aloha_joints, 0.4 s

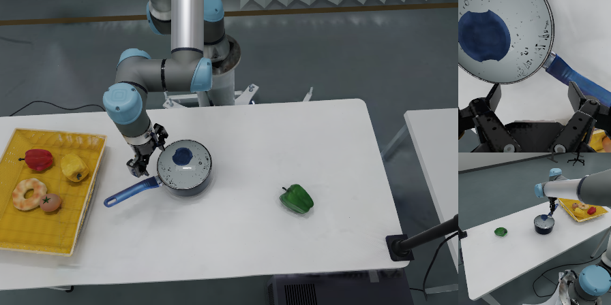R joints 117 -107 -98 -65 90 -63, 578 143 154, 0 0 -100, 100 0 0, 86. Camera 833 543 1022, -39 -22 -89, -46 89 -2
[2.040, -1.868, -1.707, -1.133, 1.565, -1.104, 0.98]

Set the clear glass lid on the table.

[2.183, -1.776, -1.800, -1.136, 1.564, -0.961, 0.98]
